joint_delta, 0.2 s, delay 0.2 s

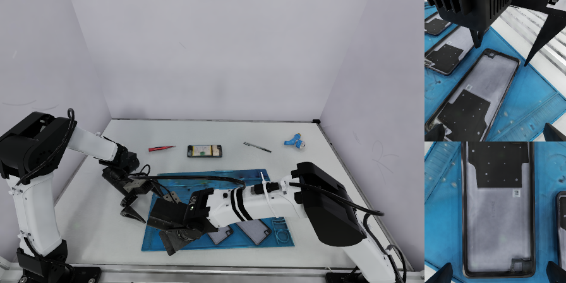R joints 81 131 102 -42 18 43, 134 91 28, 34 23 -91, 58 -82 1, 88. L joints -16 113 57 -55 58 114, 204 197 43, -41 -76 -50, -88 47 0, 94. Camera -168 5 656, 76 1 -65, 2 -100 1

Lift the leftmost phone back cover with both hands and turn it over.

R499513491522498502500
